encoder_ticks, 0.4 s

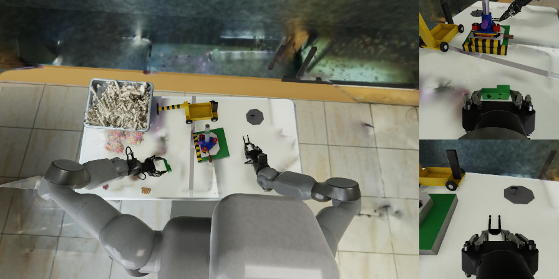R joints -20 48 -76 78 80 16 28, 513 -165 5, 72 22 -65, 29 -96 -1, 31. L joints -4 -32 106 -74 -55 -27 14, 361 278 39, 29 -64 -71, -91 -41 0, 69. Camera 70 47 1388, 32 0 -95, 5 -100 1
1826,2598,1188,2931,2960,2236,2366,31,2005,1683,3253,1210,1419,1744,2211,69

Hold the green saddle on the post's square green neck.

1907,2506,1173,3048,2914,2157,2298,0,1862,1766,3282,1043,1570,1898,2186,28
